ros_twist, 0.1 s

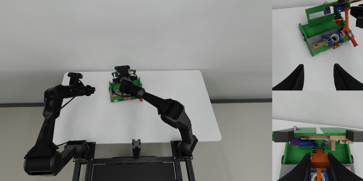R 407 53 250, 74 10 -66, 13 -99 0, 20. L 278 236 317, 54 -34 -77, -28 -93 22, 37. Camera -126 -9 991, 50 -1 -87, -2 -100 1

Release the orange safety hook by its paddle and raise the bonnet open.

right_twist: {linear: {x: 0.132, y: 0.021, z: 0.040}, angular: {x: 0.04, y: -0.34, z: -0.01}}
right_gripper: {position: 0.000}
left_twist: {linear: {x: 0.000, y: 0.000, z: 0.000}, angular: {x: 0.00, y: 0.00, z: 0.00}}
left_gripper: {position: 0.037}
